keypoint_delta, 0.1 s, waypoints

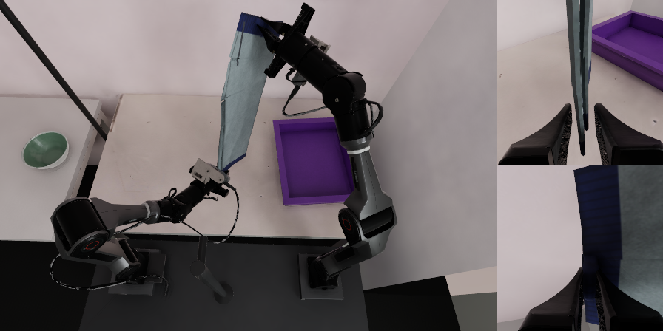R 40 369 517, -63 -1 77, -45 82 -35, 11. L -72 827 408, 54 46 71, 80 -2 -60, 28. Camera 936, 2 89 46, 100 -2 0

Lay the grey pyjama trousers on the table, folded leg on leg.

R500499500495510496506491504 L502491502511499493488499509
